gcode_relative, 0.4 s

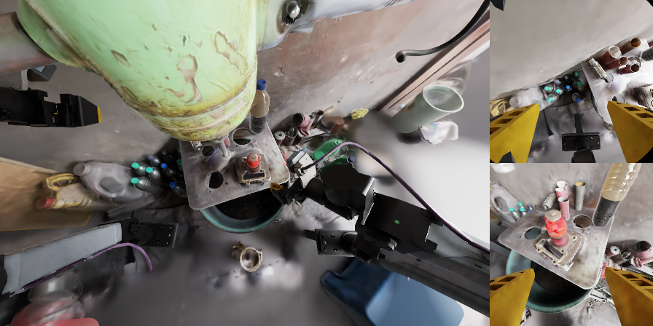R 199 -121 148, 56 58 -58, 72 -69 1, 93. L 279 404 311, 49 -1 -87, 0 -100 2, 93. Camera 64 -13 569, 37 4 -93, 4 -100 -3

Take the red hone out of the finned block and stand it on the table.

T1 G91 G1 X-3.1 Y17.3 Z-7.0 A1.7 B-1.5 C3.3 S93.0
